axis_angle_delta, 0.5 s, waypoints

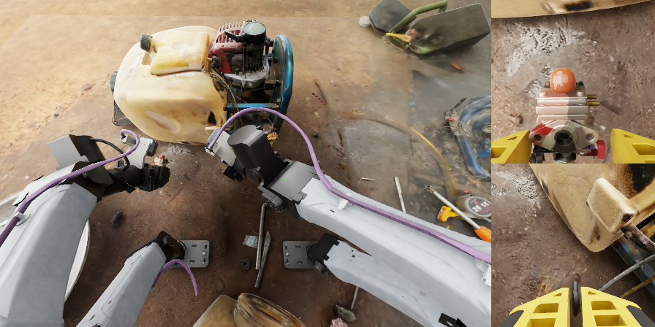R 267 53 139, 58 52 -62, 79 -55 27, 4. L 233 270 94, 51 -19 -84, -24 -97 7, 51. Camera 57 2 557, 39 0 -92, 1 -100 0

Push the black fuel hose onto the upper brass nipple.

right position: -0.6 -0.1 1.0; rotation: 0.63 0.77 0.10 18.3; gripper: 0.0
left position: 2.9 -6.2 3.1; rotation: -0.14 -0.85 -0.51 16.9; gripper: 4.0
